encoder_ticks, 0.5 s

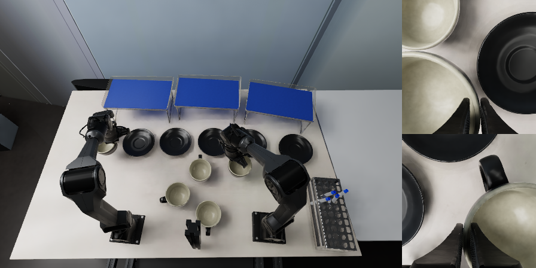R joints 39 98 -63 -8 61 85, 271 -154 103, 9 -13 -99, -80 -60 1, 8. L joints 15 95 -66 2 52 -9, 342 367 123, 17 5 -98, 28 -96 0, 8. Camera -129 -18 986, 50 0 -86, 0 -100 0
2491,3168,1334,1955,2744,3015,8,2224,3131,1292,2066,2639,1948,8

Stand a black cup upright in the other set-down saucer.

2534,3200,1283,1943,2714,2773,0,2067,3195,1232,2088,2645,1863,0
